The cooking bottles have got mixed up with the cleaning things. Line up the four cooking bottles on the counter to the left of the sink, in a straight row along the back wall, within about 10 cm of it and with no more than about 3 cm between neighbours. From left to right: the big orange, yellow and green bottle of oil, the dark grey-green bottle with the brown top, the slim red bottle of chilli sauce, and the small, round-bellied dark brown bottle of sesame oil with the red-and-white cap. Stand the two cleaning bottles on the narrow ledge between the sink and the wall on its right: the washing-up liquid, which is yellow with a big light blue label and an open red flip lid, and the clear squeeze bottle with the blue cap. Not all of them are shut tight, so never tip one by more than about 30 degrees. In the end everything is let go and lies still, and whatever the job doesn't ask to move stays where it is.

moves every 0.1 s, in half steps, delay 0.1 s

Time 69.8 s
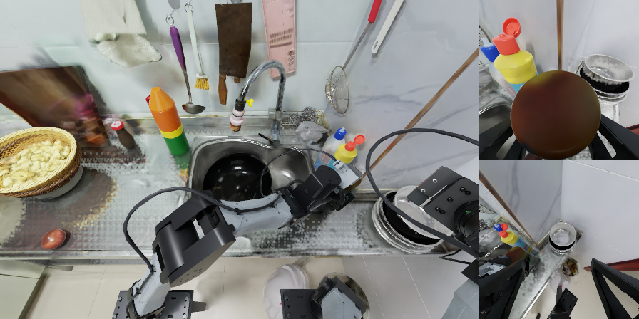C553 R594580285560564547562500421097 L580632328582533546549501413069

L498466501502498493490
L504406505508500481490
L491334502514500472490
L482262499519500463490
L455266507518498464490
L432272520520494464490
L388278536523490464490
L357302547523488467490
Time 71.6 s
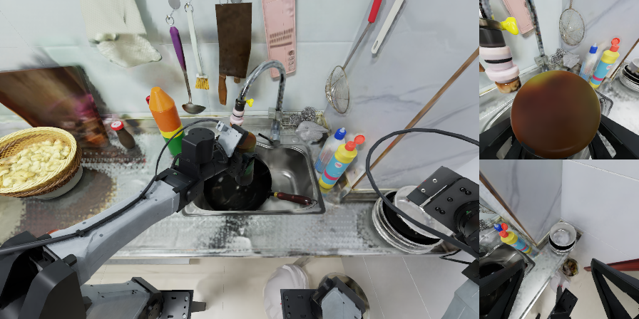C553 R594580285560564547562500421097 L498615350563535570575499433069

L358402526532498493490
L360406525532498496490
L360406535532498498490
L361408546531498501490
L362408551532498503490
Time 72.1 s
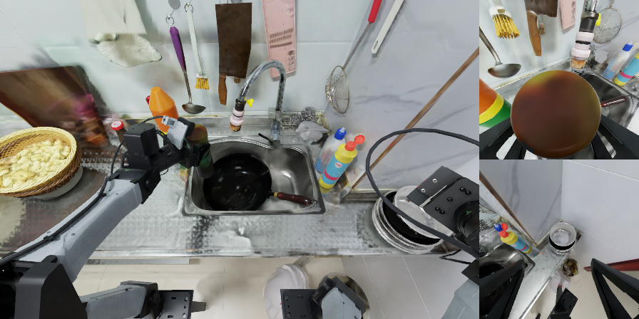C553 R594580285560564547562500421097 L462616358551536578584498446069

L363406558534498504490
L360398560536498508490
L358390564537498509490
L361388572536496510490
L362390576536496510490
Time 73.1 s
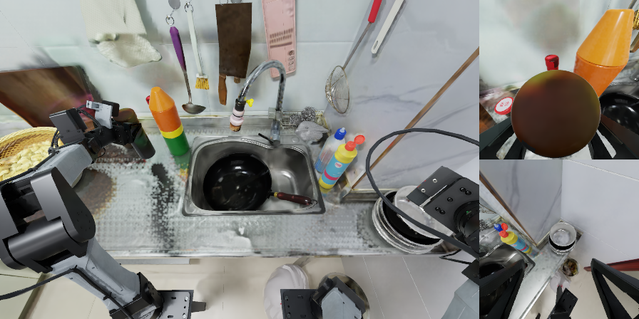C553 R594580285560564547562500421097 L400620389524535590597500474069

L441364649533474507490
L458366639533474507490
L479368630532476506490
L490380601532482506490
L487388581533484507490
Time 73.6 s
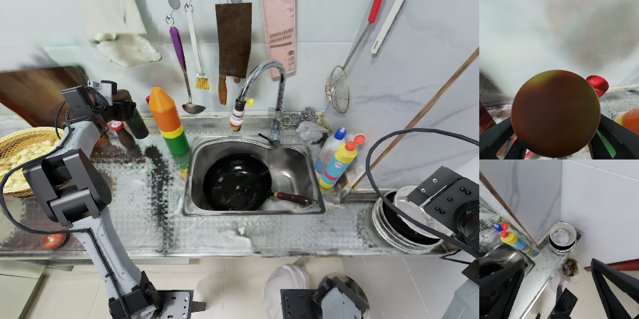C553 R594580285560564547562500421097 L390620413509535593599501490069

L486418551530490507490
L487442533528494506490
L490446520525496506490
L493452513522498506490
L497472510514500502490
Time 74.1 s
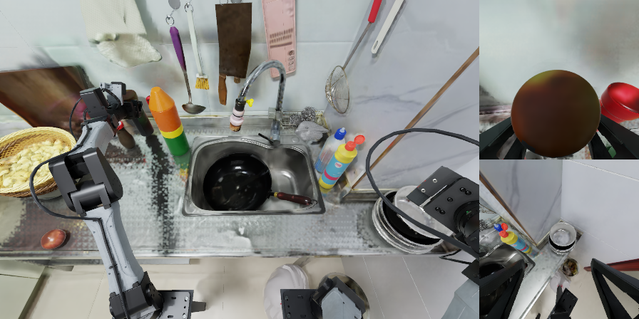C553 R594580285560564547562500421097 L389629421504534594600501496069

L499494508507502500490
L499500506504502499490
L498504501503502500490
L498504501
hold
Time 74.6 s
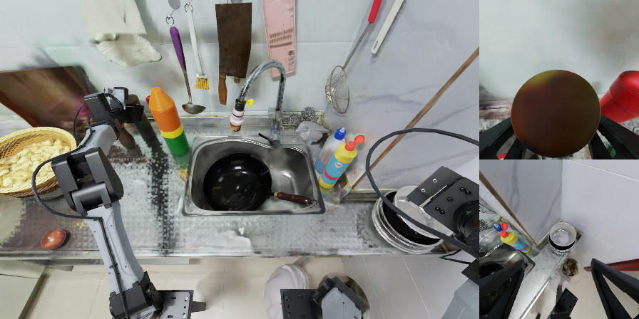C553 R594580285560564547562500421097 L389633421504535594600500496069

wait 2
L488446501510500503490
L478390501519498508490
L483354501526498510490
L489316499533498513490
L500318503535500513490
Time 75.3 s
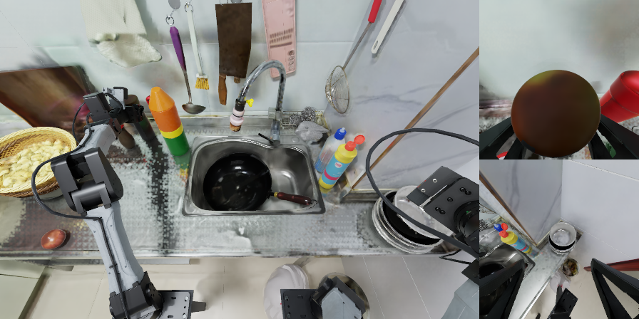C553 R594580285560564547562500421097 L389633421504537593600499496069

L509318505535502513490
L513330507535504513490
L515342509533504513490
L512360509531502511490
L506376508529502511490
L506394508526502510490
L507412510523502507490
L506444508516502505490
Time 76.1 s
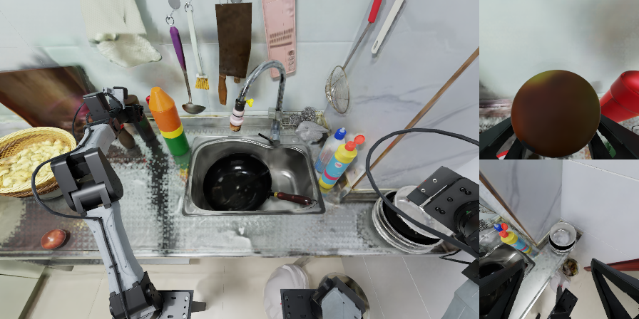C553 R594580285560564547562500421097 L389633421503536593600499497069

L508474507507502502490
L504490505503502500490
L499504506500502500490
L499502506
L502502506
L505500506
L503500508
L502502506
L502500506
L505500506
L505502506
L505502506
L502500506
L502500506
L505500506
L505500506
L505500506
L503502508
L502502506
L502500506
L502500506
L502500506
L502500506
L502500506
L502500506
L502500506
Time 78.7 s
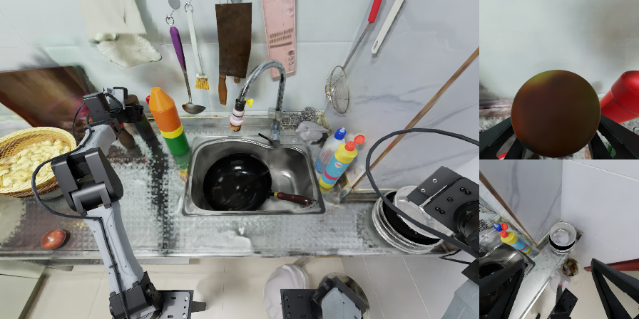C553 R594580285560564547562500421097 L389633421504536593600500496069

L502500503
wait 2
L500446503510500503490
L498392504520500507490
L502356503526500508490
L508322504534500512490
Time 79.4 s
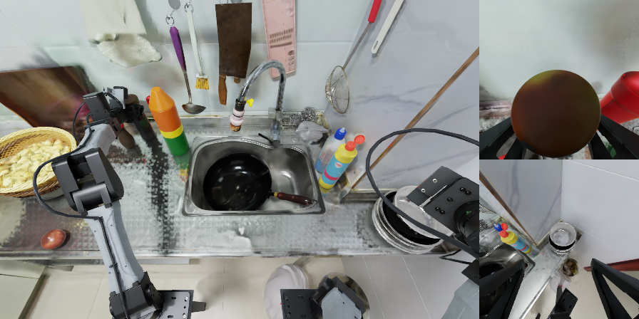C553 R594580285560564547562500421097 L389633421504537593600499496069

L518322507534502512490
L526324508537504512490
L530340510534504512490
L529358508530504510490
L519376505529502508490
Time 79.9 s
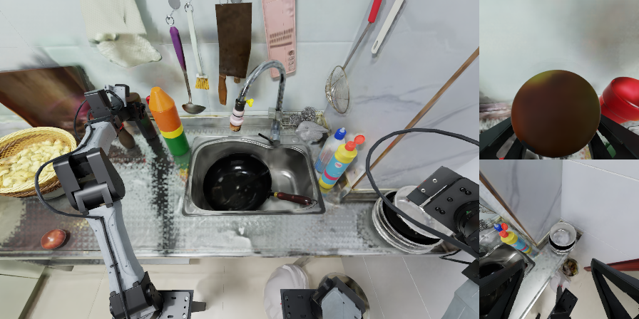C553 R594580285560564547562500421097 L392631422506537593600499494069

L508392504527500509490
L501410502525500506490
L500434500518500504490
L500470497508500501490
L502494496504500499490
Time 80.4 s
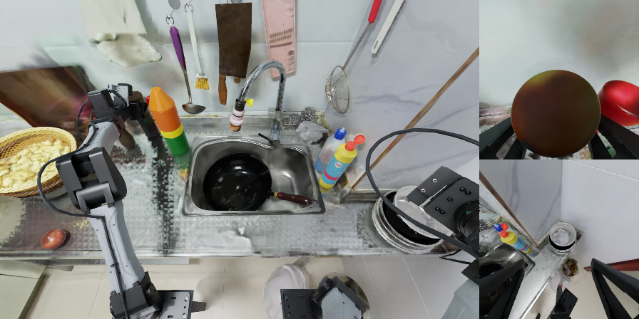C553 R594580285560564547562500421097 L393633423507536593600500493069

L498494497502498499490
L494504495499498498490
L495502496
L498500497
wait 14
L502468499507500500490
L503432500514502502490
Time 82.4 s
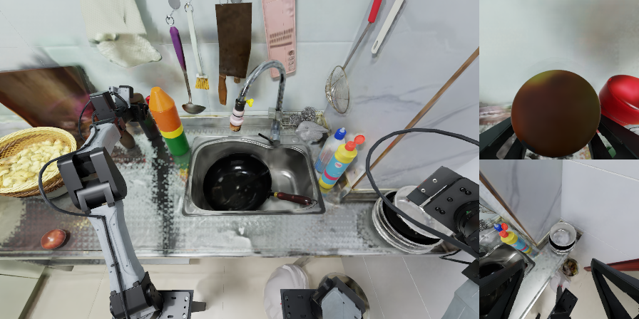C553 R594580285560564547562500421097 L394633423507535593600500493069

L503434500513502500514
L503436500513502500511
L503436500513502500508
L503436500512502503500
L501436502512502506500
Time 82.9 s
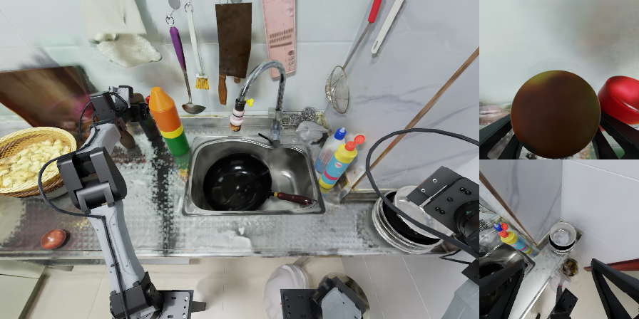C553 R594580285560564547562500421097 L394633423508535593600497493079

L500436500512502506500
L498426481513502507500
L495416461515502509500
L490398432515502509500
L483382412517500509500
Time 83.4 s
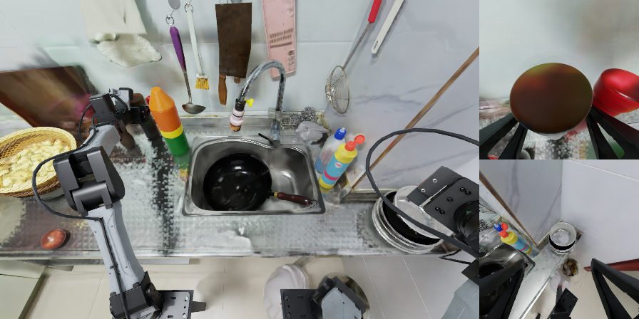C553 R594580285560564547562500421097 L395633418508537593600496493079

L474398414520492510515
L469424423521484511515
L464490434516474508507
L455544439512462503500
L445590439510454500500
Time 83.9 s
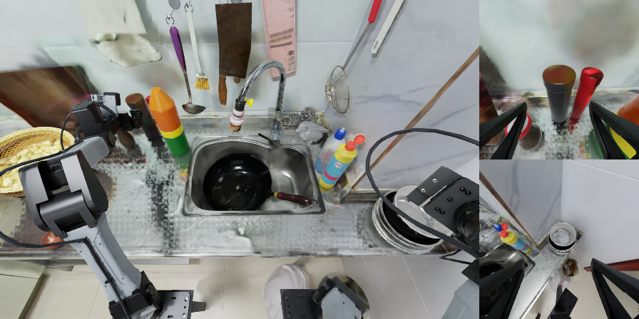C553 R594580285560564547562500421097 L392628402499526597600500502093

L438612436507448500500
L436598440508448501500
L436598446508448501500
L440590465504454499500
L444576483503462500500
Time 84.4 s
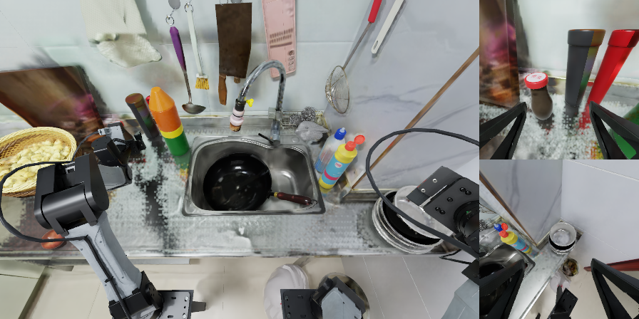C553 R594580285560564547562500421097 L384648390472519594596498529093

L451544508502472503500
L457526526502480503500
L465502530504488505500
L472478526508492507500
L479470521509494508500
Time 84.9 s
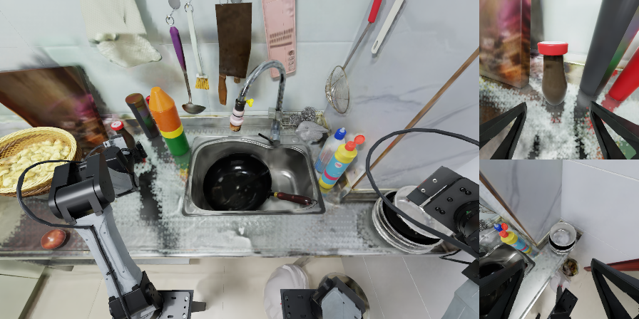C553 R594580285560564547562500421097 L379658390462522590592498539093

L482472519508496507500
L483472521508496507500
L485472519508496507500
L485472519508496507500
L483472521508496507500
L483472521508496507500
L485472519508496507500
L485474519508496507500
L483474518508496507500
L483474518508496507500
L485474519508496507500
L485474519508496507500
L485474519508496507500
L483474518508496507500
L483474518508496507500
L488480514505498506500
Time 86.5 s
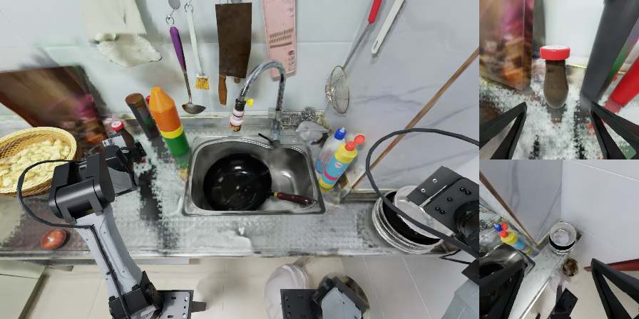C553 R594580285560564547562500421097 L378657391461520590592498540093

L490484513505498506500
L490484513505498506500
L490484513504498505500
L490484513505498506500
L490484513505498506500
L490484513504498505500
L480488523503496508500
L470492536502494509500
L463498554502496509500
L462502562502496509500
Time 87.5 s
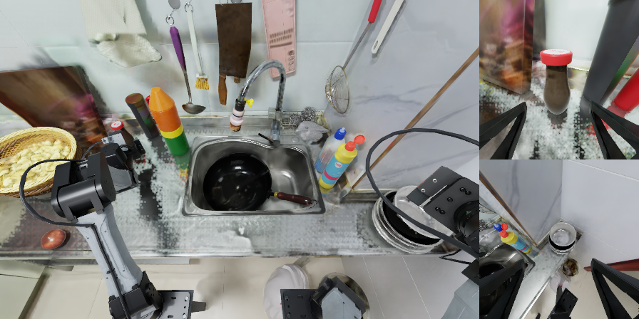C553 R594580285560564547562500421097 L376657395460520590591498541093

L463498564503498508500
L465496560503498508500
L472492549503498508500
L475492540503498508500
L481492527500498507500
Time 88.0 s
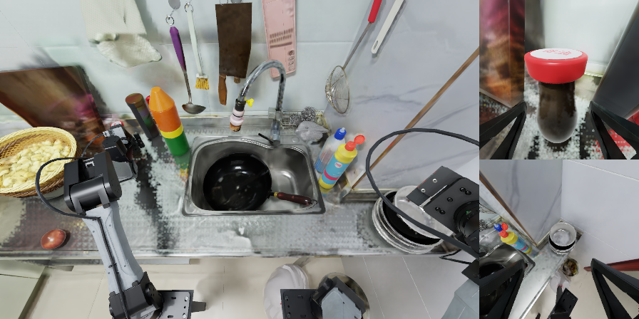C553 R594580285560564547562500421097 L371660405460519590591498541093

L485492519500498507500
L487490513502498506500
L489488511503498508500
L494498505501498504460
L500506500498500501460
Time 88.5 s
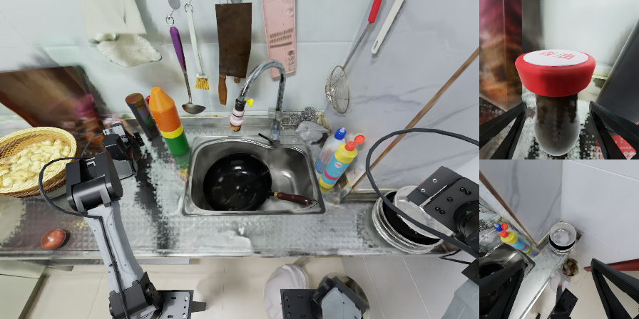C553 R594580285560564547562500421097 L370660406460520589591498541073

L500506500500500503465
L498506501500500503480
L498506501498500501481
L498506501498500501481
L498504501
L498504501
L498506501
L498504501
L498504501
L498504501
L498504501
L498506501
L498504501
L500504500
L500504500
L500504500
L498504501
L498504501
L498504501
L500504500
L500504500
L500504500
L498504501
L498504501
L500504500
L498426504509500508490
L495348506519498515490
L495330491518502514490
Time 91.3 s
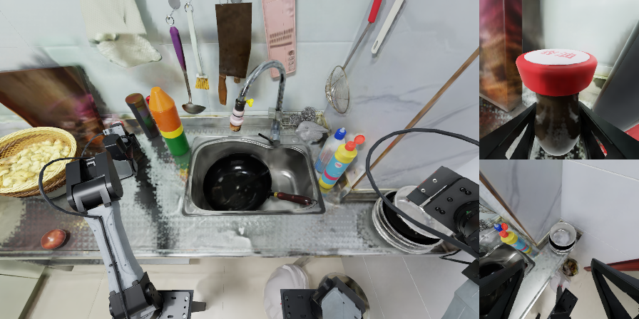C553 R594580285560564547562500421097 L370660406460521589591499541058

L494316476519504515490
L500324447523512517490
L502348420525518516490
L508386380519526515490
L518416357514534515490
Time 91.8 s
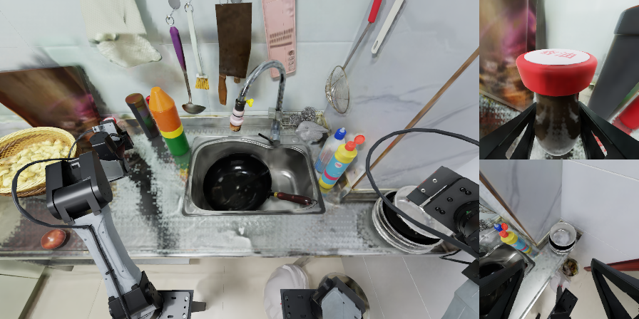C553 R594580285560564547562500421097 L371647393464518592593500536058

L528426362512536516490
L532422382515536516490
L534450426514532515490
L531486458511528511490
L523506484510520510490
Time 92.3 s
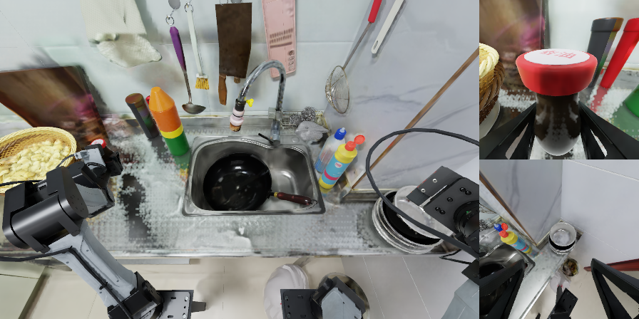C553 R594580285560564547562500421097 L374649370478518596598500522058

L515522496509514508490
L507530500505508506490
L502522499504506505490
L499502498504504505490
L499490498505504506490
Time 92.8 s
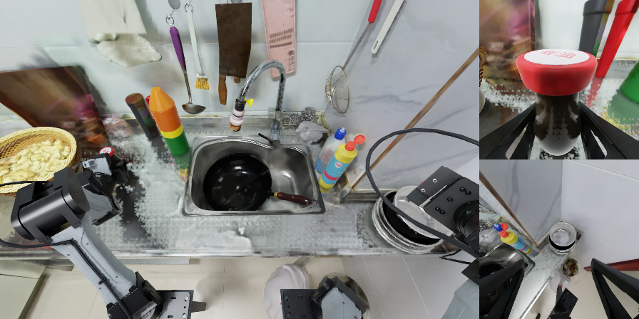C553 R594580285560564547562500421097 L376659369483519597598499517058

L502494496502502503490
L508506494499502498490
L508504494
L508502494
L508502494
L508502494
L508502494
L508502494
L506502495
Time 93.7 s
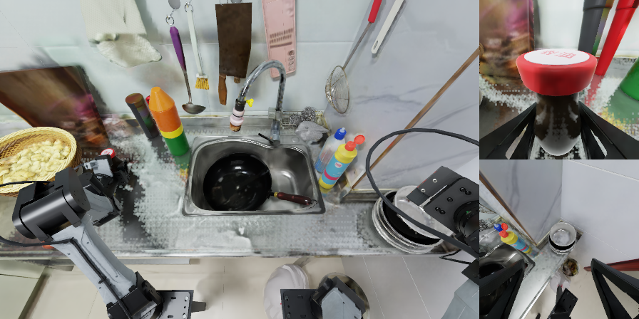C553 R594580285560564547562500421097 L377660369483519597599499517058

L505502496
L503502498
L503502498
L503502498
L503502498
L503502498
L503502498
L495474504505500504490
L486446511512498509490
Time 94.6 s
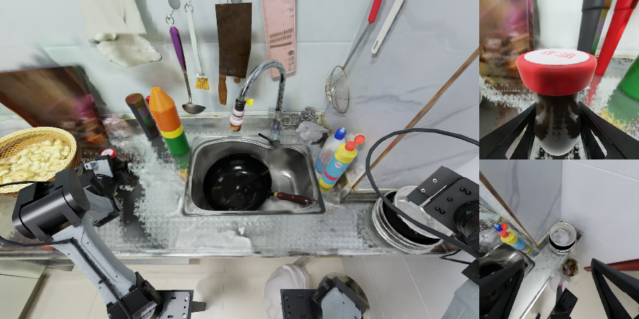C553 R594580285560564547562500421097 L377660368484518597599499517058

L485448509512498509533
L485450509512498509533
L485450509512498509522
L483450511512496509500
L482450509512496509500
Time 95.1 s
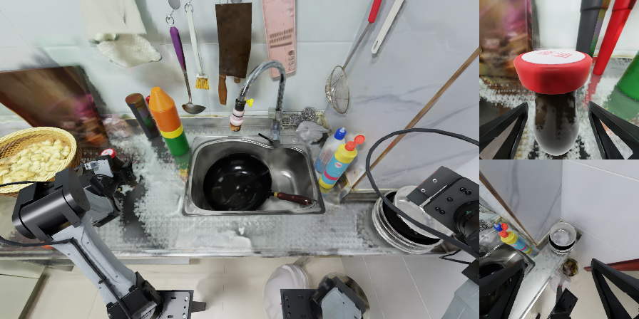C553 R594580285560564547562500421097 L377660368485518597599499516089

L482450509512496509500
L484424479514496512500
L487398450519496515500
L498382426519498518500
L510384419518500517500
L548382441517510512508
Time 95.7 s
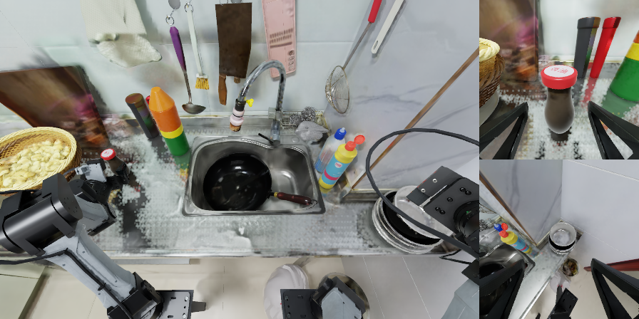C553 R594580285560564547562500422097 L378651358483514598599500517089

L575374463519520511508
L592362502521530511500
L600358529525536509500
L613386564521544504500
L613410584516546501500
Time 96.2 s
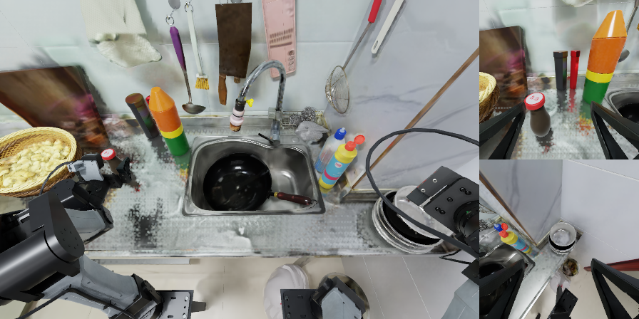C553 R594580285560564547562500422097 L398630355503506600600502497097

L605418603514546499500
L599422608514544499500
L578442601512534499500
L562458591509524498500
L540468578509512498500
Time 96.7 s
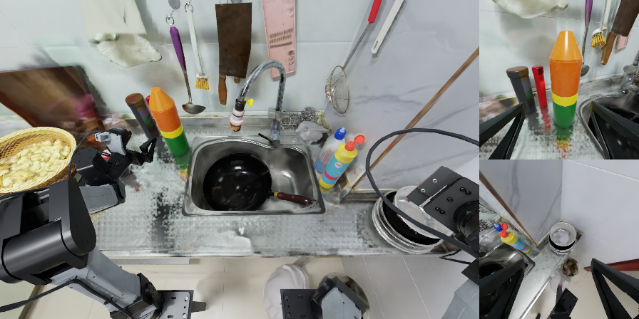C553 R594580285560564547562500422097 L419623373532502595595499468097

L525472569507504500500
L508472549507500500500
L497468535508496501500
L490464526511494501500
L488464524510494503500
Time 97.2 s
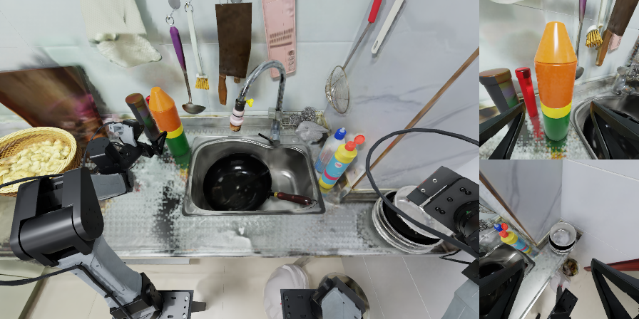C553 R594580285560564547562500422097 L424624379537503593593497463097

L488466524510494503500
L488464524510494503500
L488464524511494501500
L488464524511494501500
L488464524510494503500
L488462524511494504500
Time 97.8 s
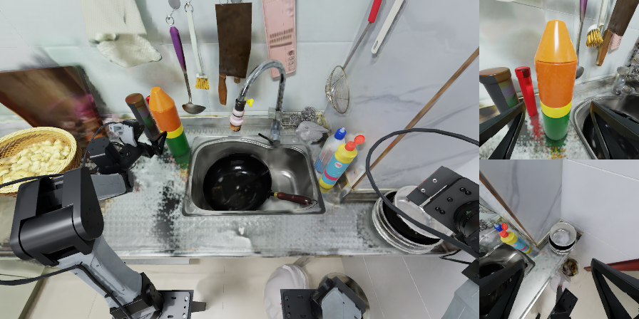C553 R594580285560564547562500422097 L424624379537503593593497463097

L488462524512494503500
L490460523512494503500
L490462523512494503500
L490462523512494503500
L490462523511494504500
L490464523510494503500
L490462523511494504500
L490462523512494503500
L490462523512494503500
L490462523511494501500
L490462523510494503500
L490462523511494504500
L490462523511494504500
L490460523512494503500
L490460523512494503500
L495450542514492505500
L499440561516488505500
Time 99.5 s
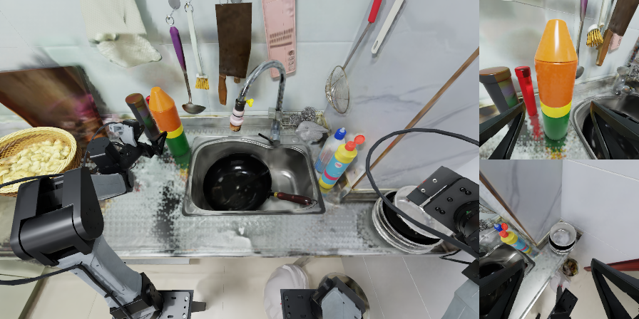C553 R594580285560564547562500422097 L424624380537503593593497463097

L509444587515488503500
L516456599512488503500
L514466600510488500500
L512466594511488501500
L504462578511488501500
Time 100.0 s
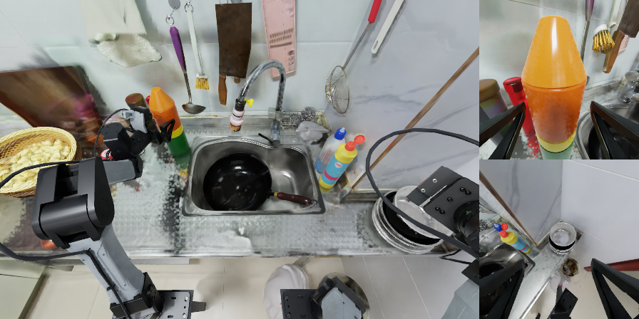C553 R594580285560564547562500422097 L430622395537502593593498463097

L502462564511490501500
L497462548511490501500
L494464538511492501500
L492464529510492500500
L491464525510492500500
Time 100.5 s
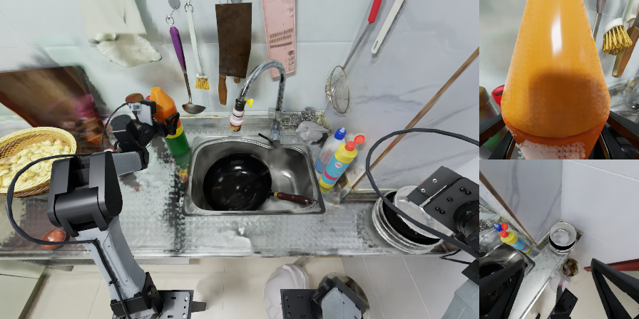C553 R594580285560564547562500422097 L431621401536502593593499464097

L495484514504496499473
L500504503499498498473
L498504504500498500481
L498504504500496500482
L498504504500496500482
L498504504
L496504505
L496504505
L496504505
L496504505
L496504505
L496504505
L498502504
L498504504
L498504504
L498504504
L498504504
L498504504
L498504504
L498448501514498502490
L500392497528500504490
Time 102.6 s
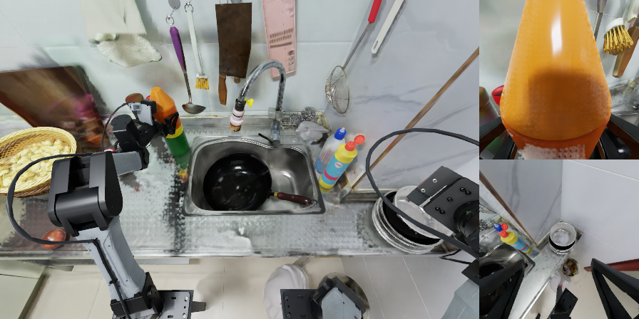C553 R594580285560564547562500422097 L431621401536502593593499465089

L501304482543500507490
L503216462560500512490
L489198453558498513490
L474184444561498514490
L447202438561494516490
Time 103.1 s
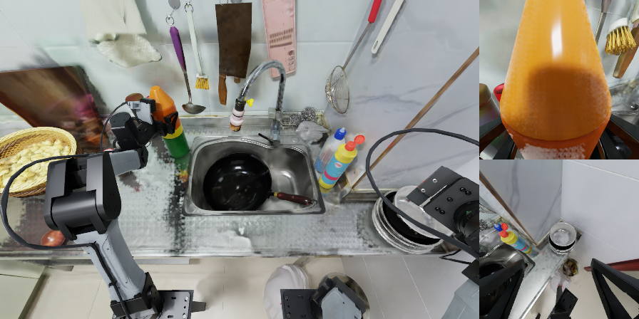C553 R594580285560564547562500422097 L431620399534506594594495466089

L413228430559488518490
L387246428557482519490
L379266432554480521490
L378286450551480521490
L383296469548482523490
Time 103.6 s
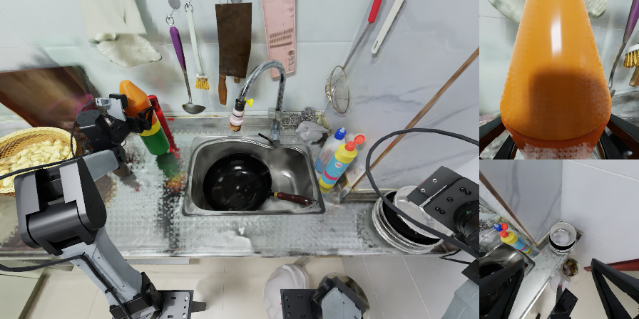C553 R594580285560564547562500422097 L406612394518503598598497482088

L387286488548482523490
L385280505550480525490
L393278522550476525490
L401276536550474525490
L429270555550476525490
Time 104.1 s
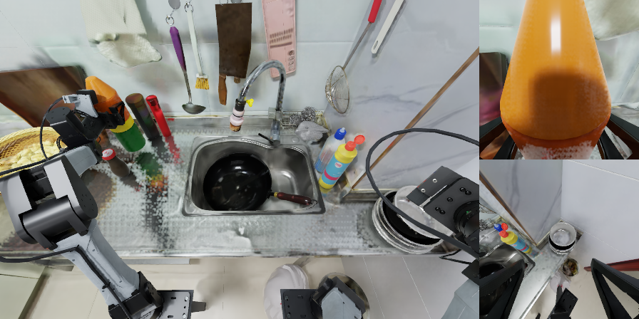C553 R594580285560564547562500422097 L383609399504502600600498496088

L456264567551478524490
L474260561551480524490
L489256551552484525490
L504270532552490525490
L509280515555492526490
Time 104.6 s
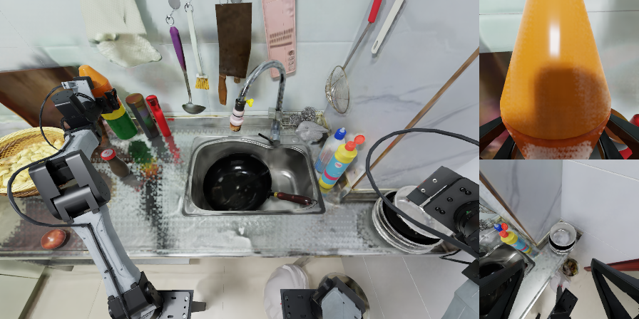C553 R594580285560564547562500422097 L370611419488502599599498512088

L511278489552496525490
L509270473550496525490
L512256463550500525490
L512240460552500525490
L515234461554502527490
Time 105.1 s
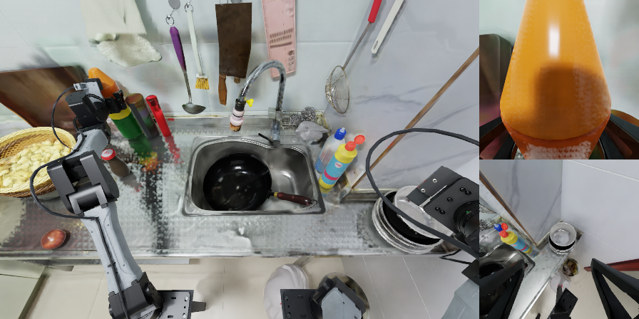C553 R594580285560564547562500422097 L370616423486504599599498514088

L515236461554502527490
L518238461554502527490
L518242461552502525490
L518242461552502525490
L507246457552504528490
L497250454550506529490
L499286463546506527490
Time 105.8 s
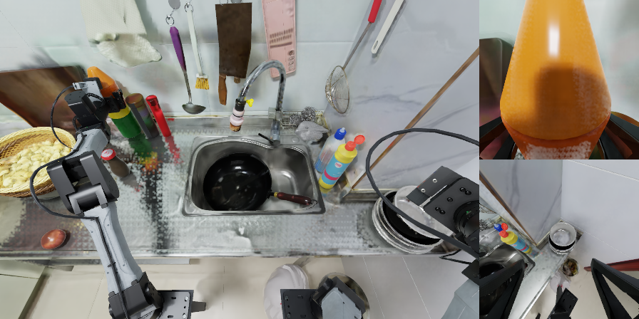C553 R594580285560564547562500422097 L370615423486503599599498515088

L496322468542504525490
L498348474538504523490
L501372479533504520490
L501418484521504514490
L497458492512504509490
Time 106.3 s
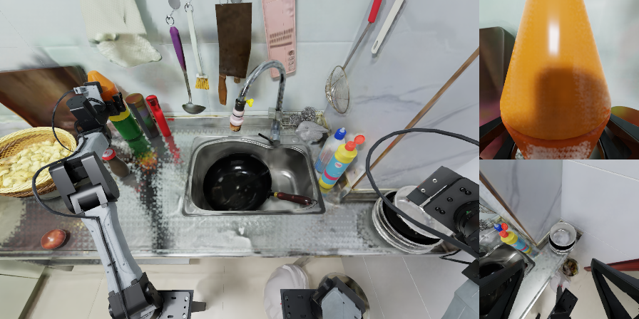C553 R594580285560564547562500422097 L368622423485502599599498515088

L500472497506502505490
L504506502500500500490
L504504502
hold
L496500498
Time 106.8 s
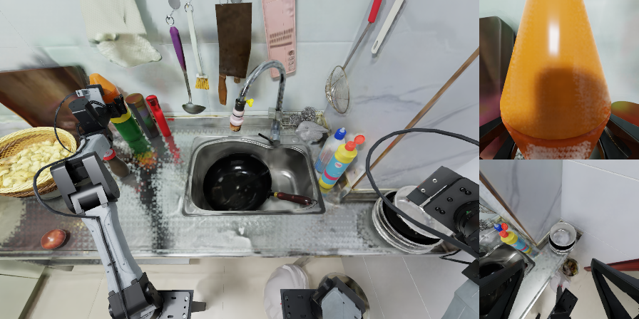C553 R594580285560564547562500422097 L368622423485502599599498515088

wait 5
L506482501502504503490
L514462502506506505490
L514462502506506505514
L510464500506506505510
L510464500506504505508
L510464500506504505500
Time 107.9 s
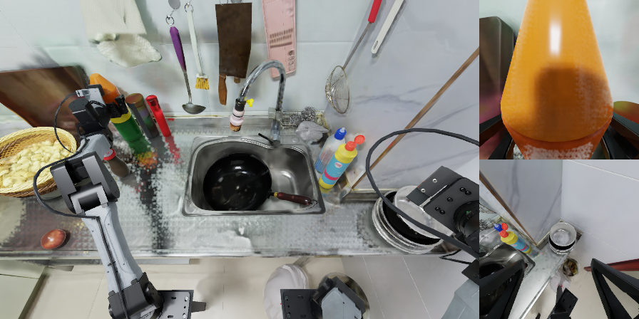C553 R594580285560564547562500422097 L368622423485502599599499515097

L510464500506504505500
L510466500506506505500
L513396490512506509500
L515326481519504511500
L515316461516504511500
L516294442520506513500
L524298416524506514500
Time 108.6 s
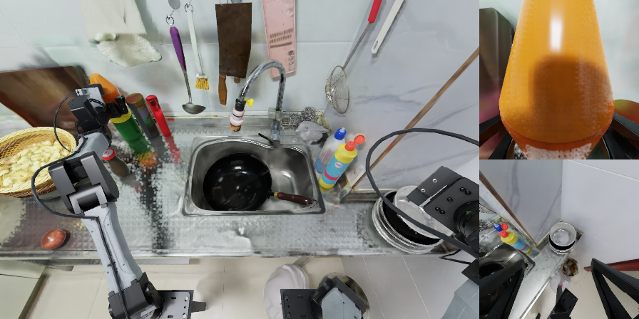C553 R594580285560564547562500422097 L369616421485505599599498515097

L526338399520506513500
L524398388513506510500
L526440384506504508500
L529472377503504508500
L531484373505502509500
